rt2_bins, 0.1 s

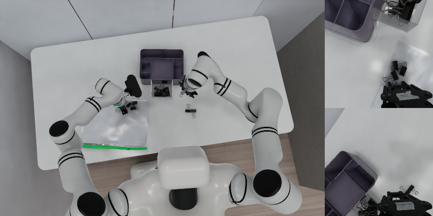R 369 -107 121, 8 3 -100, -80 -59 -9, 24. L 352 181 20, 0 0 -100, -96 -27 0, 31. Camera 119 28 1183, 17 -2 -98, -13 -99 0

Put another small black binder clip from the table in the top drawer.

0 138 148 129 129 124 140 202 128 128 128 128 128 128 128
